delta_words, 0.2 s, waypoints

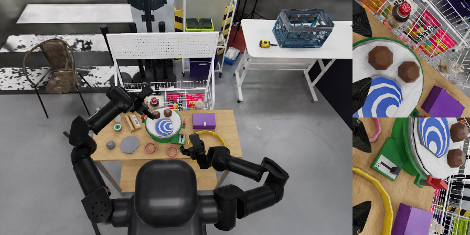R 88 1199 593, -23 66 72, 94 -5 35, 82. L -142 1110 757, 39 87 30, 61 0 -79, 70. Camera 1361, 1 84 55, 100 -1 0

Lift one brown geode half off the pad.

R right 23 up 1 away 11 tipaway 3 cw 4 tipleft 1 close 1 L right 0 tipaway 0 close 1
